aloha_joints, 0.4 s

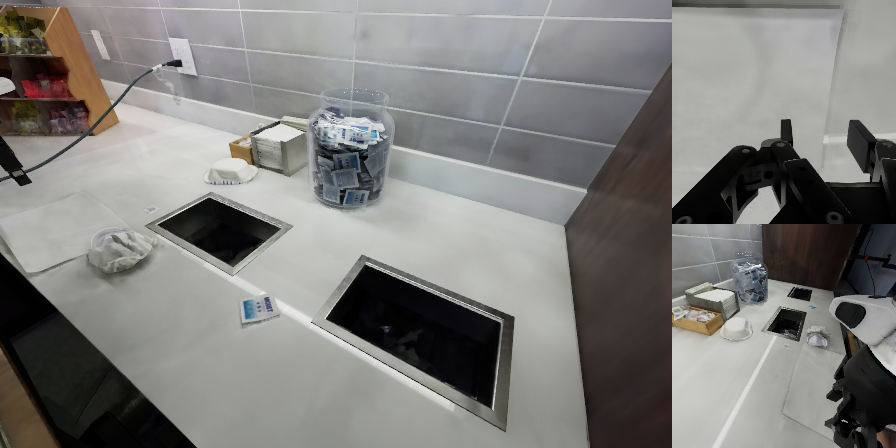R joints 12 -9 37 -148 5 142 45, 298 332 92, 3 0 -100, 1 100 0, 46. Camera 236 -565 400, 67 43 -61, 56 -83 3
[0.214, -0.153, 0.642, -2.576, 0.085, 2.486, 0.787, 0.52]

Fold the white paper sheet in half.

[0.197, -0.021, 0.659, -2.525, -0.012, 2.524, 0.894, 0.52]
